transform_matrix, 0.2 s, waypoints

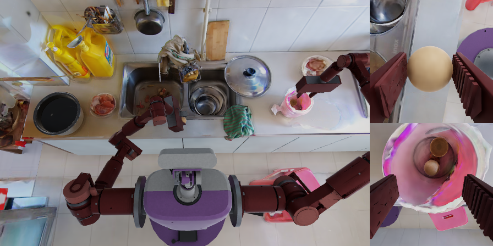R 498 -617 186, -1 0 -100, 0 -100 0, 58. L 394 19 136, 6 -34 -94, -99 -16 0, 39. Camera 12 2 1221, 32 0 -95, -2 -100 -1
right matrix: 1.000 -0.002 -0.012 0.498 -0.001 -1.000 0.004 -0.617 -0.012 -0.004 -1.000 0.186; gripper: 0.058
left matrix: 0.150 -0.987 0.055 0.394 -0.927 -0.160 -0.340 0.019 0.344 0.000 -0.939 0.136; gripper: 0.039

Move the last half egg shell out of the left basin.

right matrix: 1.000 0.002 -0.013 0.497 0.002 -1.000 0.005 -0.616 -0.013 -0.006 -1.000 0.184
left matrix: 0.159 -0.986 0.051 0.397 -0.927 -0.167 -0.336 0.018 0.340 0.006 -0.941 0.082; gripper: 0.036
